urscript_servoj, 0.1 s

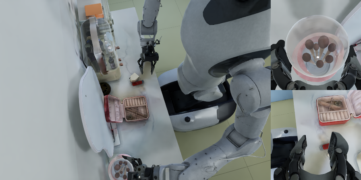R joints -49 -18 12 -129 -47 -12 13, 246 -48 153, 19 83 -52, 97 -22 1, 50. L joints 93 -61 -109 -98 56 -29 -25, 487 403 198, 90 -26 -34, -28 -96 0, 112. Camera 401 309 961, -8 -32 -94, -97 24 0
servoj([-0.8573, -0.3161, 0.2180, -2.2565, -0.8239, -0.2144, 0.2190]) # right
rq_move(149) # right
servoj([1.6242, -1.0710, -1.9051, -1.7191, 0.9689, -0.5030, -0.4293]) # left
rq_move(18) # left

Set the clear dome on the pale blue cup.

servoj([1.6209, -1.0833, -1.8831, -1.6786, 1.0017, -0.5102, -0.3851]) # left
rq_move(105) # left
